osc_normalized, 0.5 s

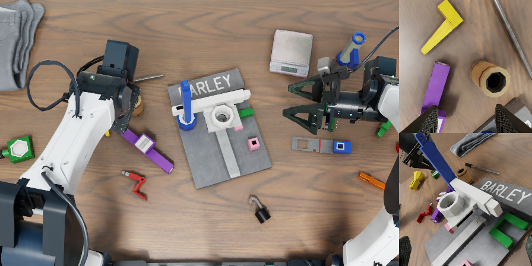R 360 -160 158, 21 95 -22, 83 -29 -48, 91. L 354 215 126, 28 14 -95, 92 -33 22, 44. Camera 22 38 925, 33 0 -95, 0 -100 0

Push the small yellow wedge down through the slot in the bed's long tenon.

[0.000, 0.000, 0.000, 0.000, 0.000, 0.000, -1.00, 0.127, 0.222, -0.089, -0.002, 0.166, 0.542, 0.04]
